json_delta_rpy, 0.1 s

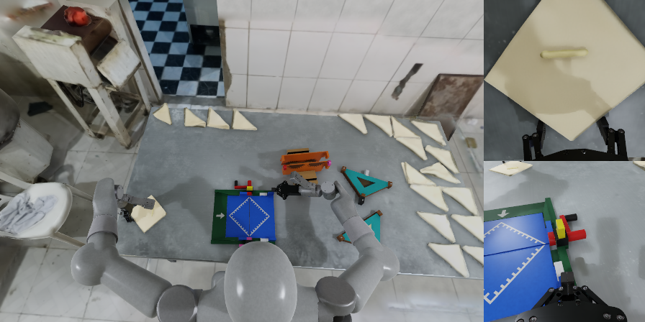R 496 -119 65, 19 90 -38, 98 -21 -1, 0. L 409 574 12, 0 1 -100, -100 3 0, 71. Camera 14 45 1227, 49 -1 -87, -1 -100 0

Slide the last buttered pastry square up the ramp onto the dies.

{"left": {"position": {"x": -0.4, "y": -5.3, "z": -0.4}}}
